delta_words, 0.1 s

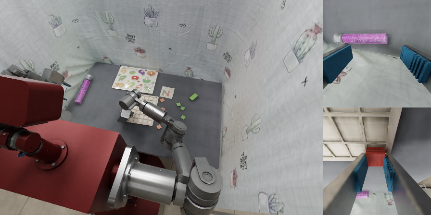R -251 883 455, -44 89 8, -17 0 -99, 23. L -555 761 548, 7 94 32, -19 33 -93, 74. Camera 910, 0 86 50, 100 0 0

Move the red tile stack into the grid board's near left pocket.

R right 1 down 4 tipaway 0 close 11 L right 1 down 2 near 2 tipaway 0
